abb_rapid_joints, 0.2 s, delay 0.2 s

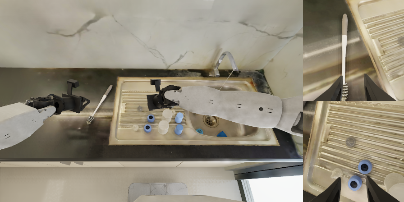R joints -58 -34 90 103 -119 -20 -51, 515 54 156, 33 33 -89, 26 -93 -25, 35. L joints 15 77 -47 -104 78 24 -1, 525 384 167, 56 -32 -77, -36 -92 13, 29. Torso joints -67. Base. Head 0 60. Camera 159 59 812, 50 0 -87, 0 -100 0
T_ROB_R: MoveAbsJ [-57.5,-34.2,90.3,102.5,-119.4,-19.8,-51.4], vmax, fine, tool0;
T_ROB_R: g_MoveTo 34.9;
T_ROB_L: MoveAbsJ [15.2,77.3,-46.9,-104.2,77.6,24.1,-1.2], vmax, fine, tool0;
T_ROB_L: g_MoveTo 29.1;
Set_torso [-66.7];
Set_base [0.0,0.0,0.0];
Set_head [0.0,60.4];

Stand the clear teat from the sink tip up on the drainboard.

Stop;
